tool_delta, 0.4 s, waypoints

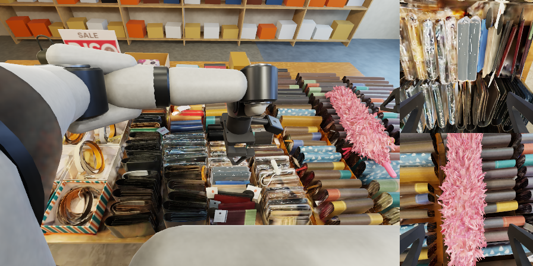R 584 358 442, 3 82 58, 100 0 -6, 89. L 98 432 345, 0 100 0, 7 0 -100, 89. Base. Camera 625, 1 73 68, 100 -1 0

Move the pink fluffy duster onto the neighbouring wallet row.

R500500500499500500500 L500500500500500500499 B512507500
